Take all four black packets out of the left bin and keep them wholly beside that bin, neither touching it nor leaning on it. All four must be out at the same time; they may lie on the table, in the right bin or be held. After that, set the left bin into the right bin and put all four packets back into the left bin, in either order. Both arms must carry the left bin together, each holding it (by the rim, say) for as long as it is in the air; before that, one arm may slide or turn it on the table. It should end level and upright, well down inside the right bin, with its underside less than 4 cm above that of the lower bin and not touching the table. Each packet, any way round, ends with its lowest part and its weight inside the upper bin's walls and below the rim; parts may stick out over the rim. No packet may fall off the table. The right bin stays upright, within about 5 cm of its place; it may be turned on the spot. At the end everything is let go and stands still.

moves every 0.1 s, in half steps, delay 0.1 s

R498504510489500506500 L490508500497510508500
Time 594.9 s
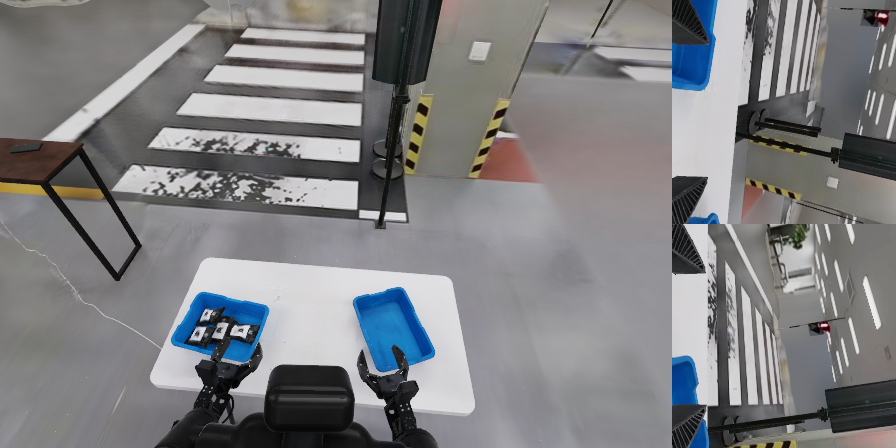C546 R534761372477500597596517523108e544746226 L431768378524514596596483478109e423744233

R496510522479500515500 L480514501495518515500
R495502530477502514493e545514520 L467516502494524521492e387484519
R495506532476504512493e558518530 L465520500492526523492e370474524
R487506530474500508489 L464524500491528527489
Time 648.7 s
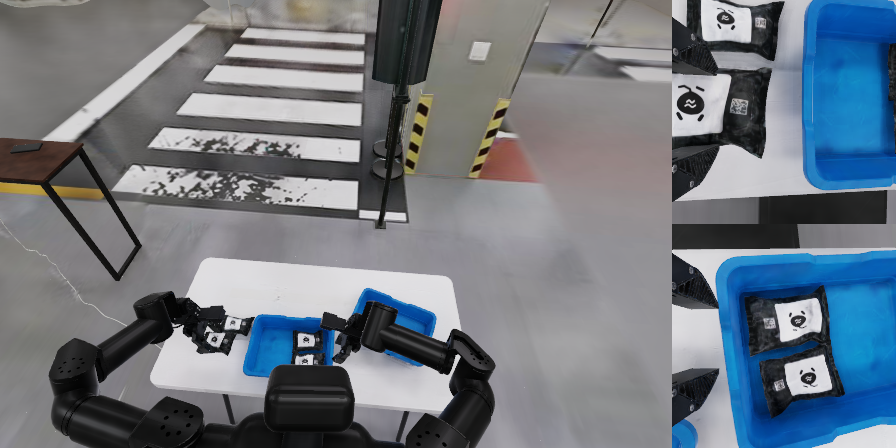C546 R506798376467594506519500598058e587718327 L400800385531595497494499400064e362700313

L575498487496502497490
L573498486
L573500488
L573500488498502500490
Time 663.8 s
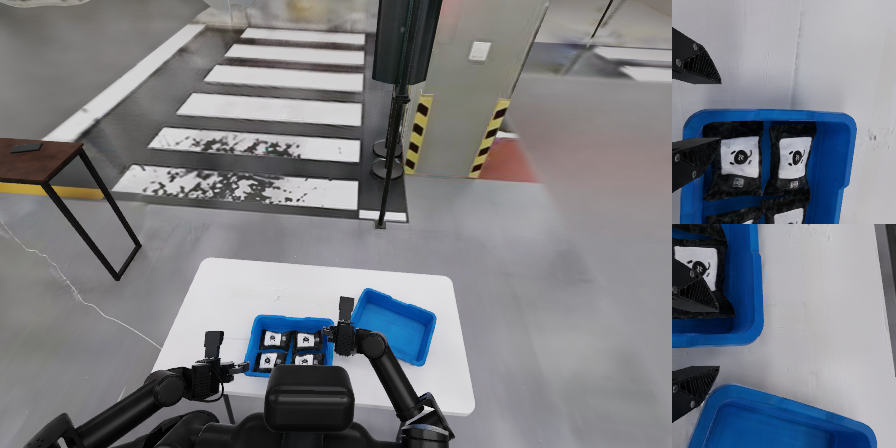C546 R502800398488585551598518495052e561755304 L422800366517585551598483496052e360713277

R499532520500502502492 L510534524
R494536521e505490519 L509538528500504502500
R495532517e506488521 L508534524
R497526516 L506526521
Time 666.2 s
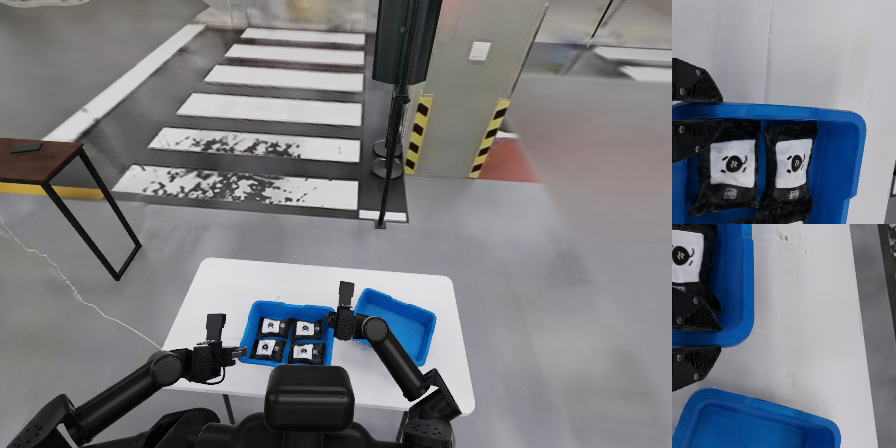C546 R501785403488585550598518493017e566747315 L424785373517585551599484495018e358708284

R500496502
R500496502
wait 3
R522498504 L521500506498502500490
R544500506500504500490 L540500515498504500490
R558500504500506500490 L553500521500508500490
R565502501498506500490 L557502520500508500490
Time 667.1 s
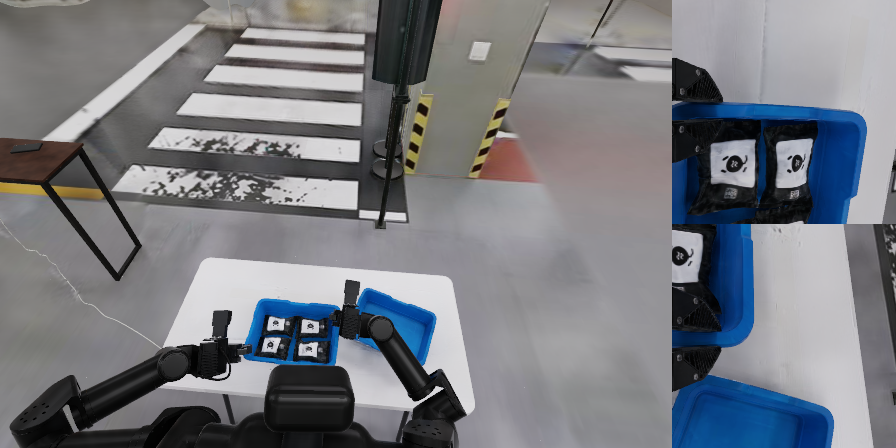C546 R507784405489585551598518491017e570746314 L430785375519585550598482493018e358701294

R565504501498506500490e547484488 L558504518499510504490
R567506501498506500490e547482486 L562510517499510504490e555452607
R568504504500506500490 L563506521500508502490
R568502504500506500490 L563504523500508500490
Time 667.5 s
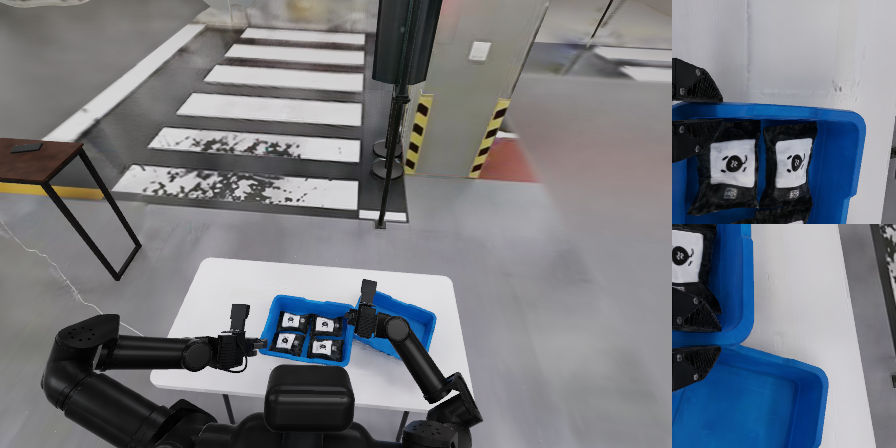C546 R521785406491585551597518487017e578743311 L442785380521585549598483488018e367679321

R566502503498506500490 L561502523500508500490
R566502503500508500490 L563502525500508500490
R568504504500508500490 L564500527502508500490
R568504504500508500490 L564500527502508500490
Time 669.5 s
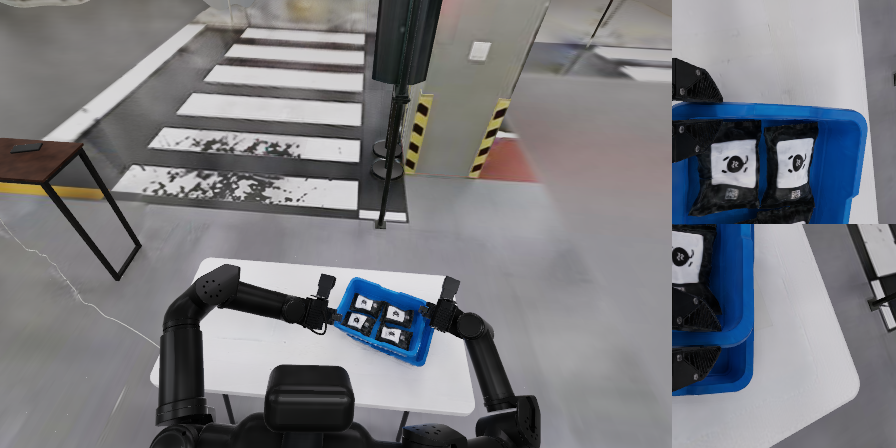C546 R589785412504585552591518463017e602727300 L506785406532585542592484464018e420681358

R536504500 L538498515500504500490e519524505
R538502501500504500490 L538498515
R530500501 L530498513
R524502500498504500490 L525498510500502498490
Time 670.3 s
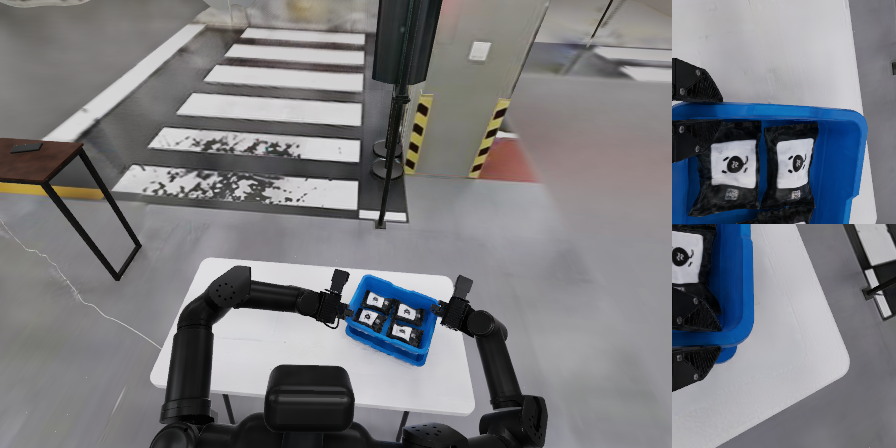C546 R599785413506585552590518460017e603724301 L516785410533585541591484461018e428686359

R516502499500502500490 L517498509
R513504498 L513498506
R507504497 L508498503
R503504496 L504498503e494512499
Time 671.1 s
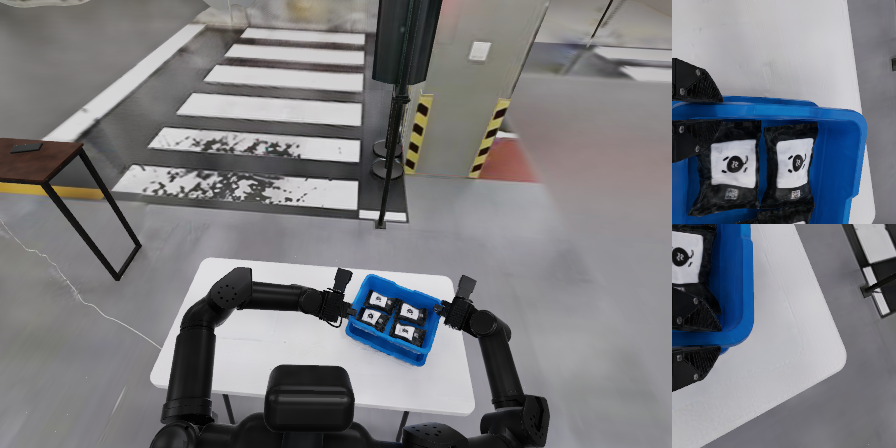C546 R602785413506585552590518459017e603724301 L519785411534585540590483460018e429689359

hold
R499520496 L500516498
R499536494 L499534494
R499550492 L499548492
R499552494 L499550496
R499546496 L498546498e501546496
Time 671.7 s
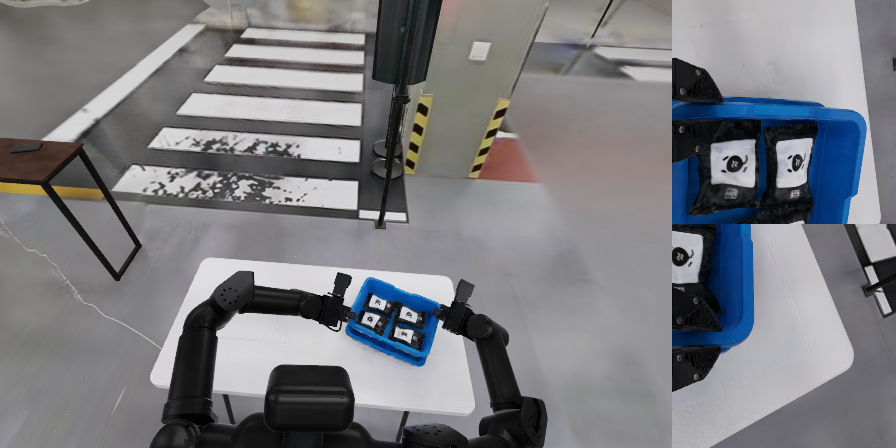C546 R602791412506585552590518459017e603725300 L519792410534585541590483460018e429693359

R498542498 L498540498e499546496
R498532500 L501532496
R500524500 L500526498
R500512500 L500516500
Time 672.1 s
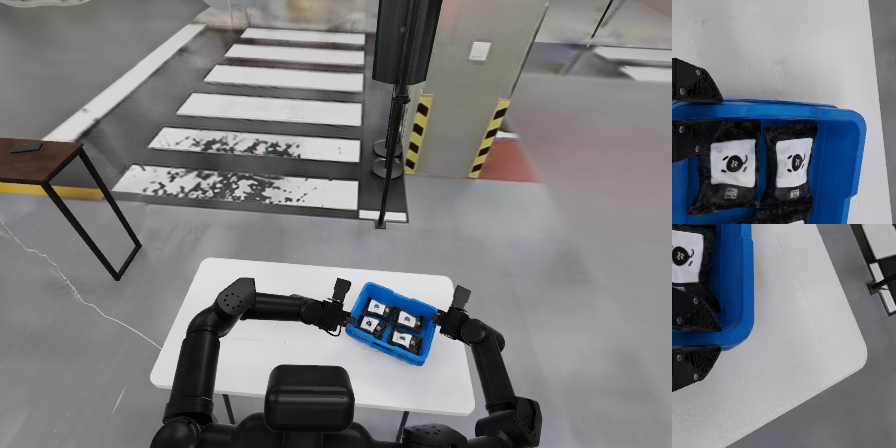C546 R602799412506585551590518459017e601728300 L519799410534585541590483460018e430700358

R498508500 L498508500
R500504500500500500516 L498504500500500500515e492518497
R500502500500500500516 L500504500500500500515e492520497
R498496500500500500525 L500500500500498500524
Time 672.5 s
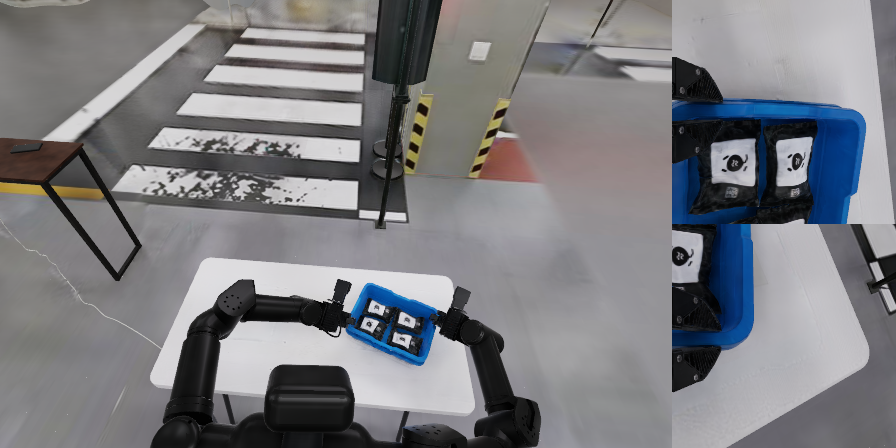C546 R602800412507585552589518459022e601728300 L519800410535585540590483459023e430702358

R498492500500500500518 L493494503502498502517
R496474487500498500512 L487476492500500502511
R497460473500498500505 L481460482500500500505
R499436469500500500507 L479432482502500500507e447478499
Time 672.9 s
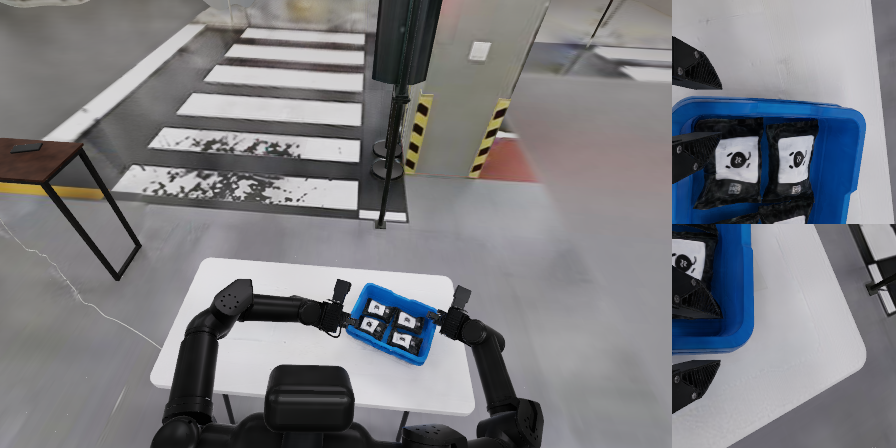C546 R601796411506585552589518459043e602727299 L518797408534585541590483460043e427700358

R497420469498500500506 L481414480500500500506e446470497
R499426482500498498509 L490418490500500498509
R500442490500498498506 L494436497502500500506
R499474492 L496468499
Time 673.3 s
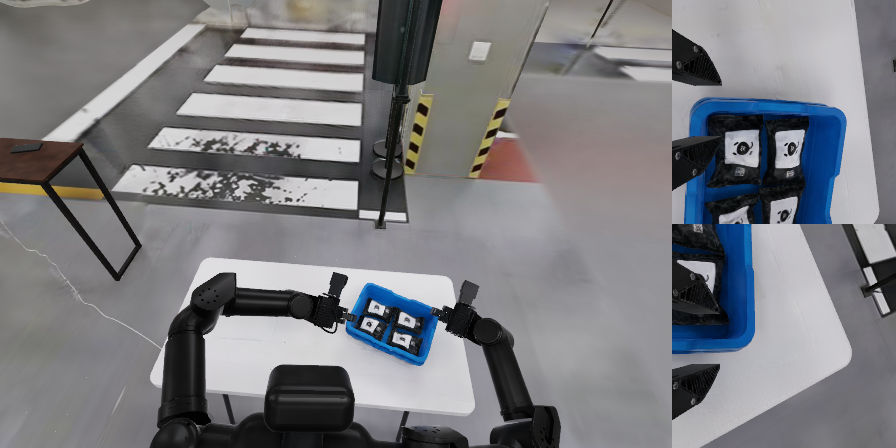C546 R601781406506585552589518459051e607723294 L515782405534585540590483460050e419694358

R500490498e496506501 L497488504
Re496510501 L495500503
R498504500 L495500503
R500504498
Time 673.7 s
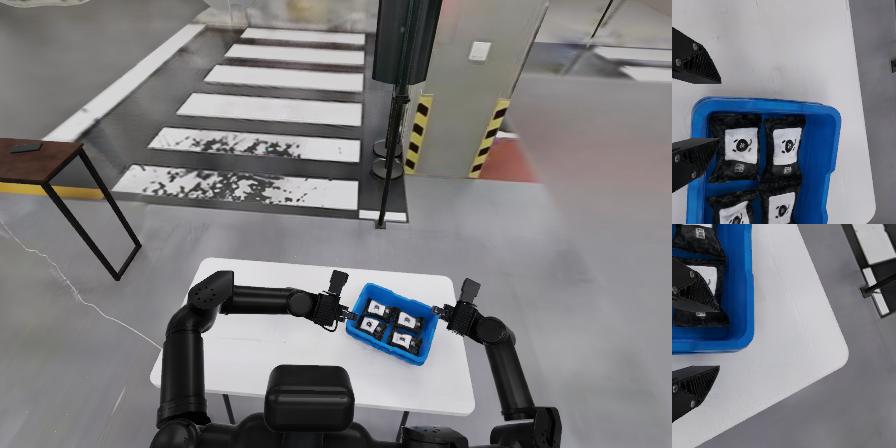C546 R601779406507585552589518459053e607722294 L515780405534585541590483460052e418693358

R498502498
hold
hold
hold
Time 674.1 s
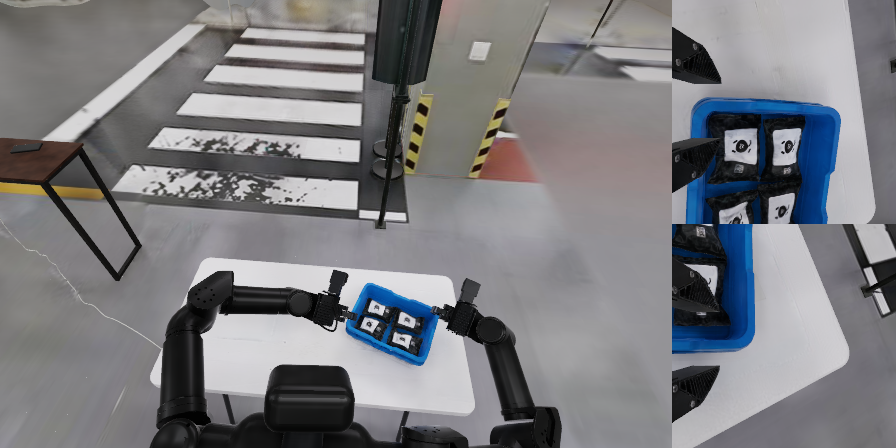C546 R601779406506585552590518459053e607722294 L515780405534585541590484460052e418693358

hold
hold
hold
hold
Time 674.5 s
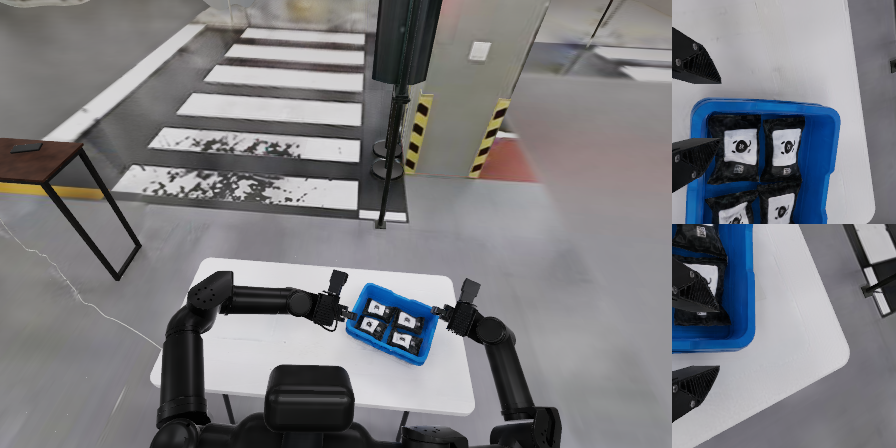C546 R601779406506585552590518459053e607722294 L515780405534585541590484460052e418693358

hold
hold
hold
hold
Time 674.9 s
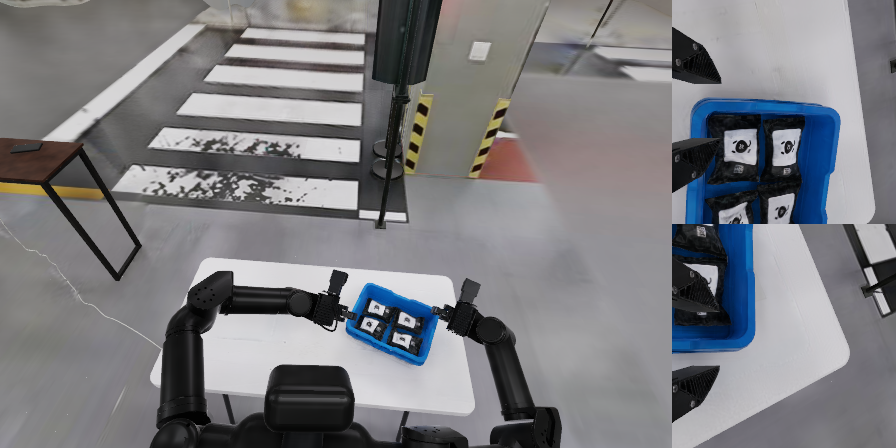C546 R601779405506585552590518459053e607722294 L515780405534585541590484460052e418693358

hold
hold
hold
hold
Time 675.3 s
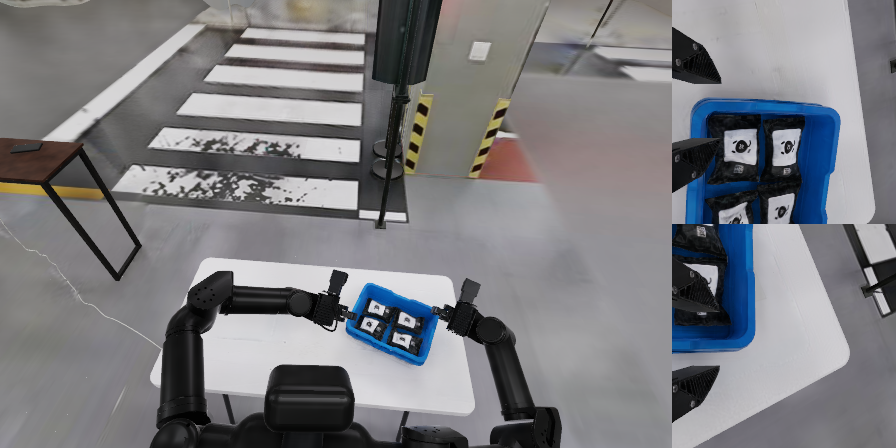C546 R601779405506585552590518459053e607722294 L515780405534585541590484460052e418693358

done
